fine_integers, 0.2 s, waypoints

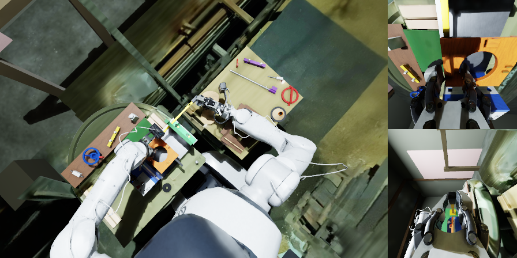R 392 -360 149, 96 29 -1, -1 0 -100, 18. L 392 -17 154, 0 -17 -99, -100 0 0, 40. Camera 231 -151 1132, 7 -8 -99, -73 -68 0
39217,-36031,14920,-13395,9908,-9832,1828,39151,-1712,15398,21332,-21336,1894,3951

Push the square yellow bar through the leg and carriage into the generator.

39164,-35704,14929,-13388,9901,-9812,0,39109,-1831,15464,21312,-21322,1920,0
